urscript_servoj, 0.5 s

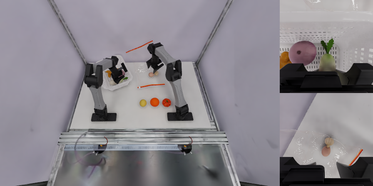R joints 24 136 132 -82 6 78, 416 -90 102, 11 -6 -99, -80 -60 -5, 74. L joints -11 109 76 -50 12 54, 345 235 40, 8 -23 -97, -92 -39 1, 51. Camera -339 -6 955, 51 2 -86, 0 -100 -2
servoj([0.4230, 2.3687, 2.3054, -1.4294, 0.1029, 1.3547]) # right
rq_move(0) # right
servoj([-0.1996, 1.9087, 1.3313, -0.8646, 0.2115, 0.9505]) # left
rq_move(80) # left

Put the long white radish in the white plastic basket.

servoj([0.3816, 2.3527, 2.2758, -1.4267, 0.1085, 1.4404]) # right
rq_move(42) # right
servoj([-0.2001, 1.9059, 1.3269, -0.8628, 0.2115, 0.9501]) # left
rq_move(0) # left
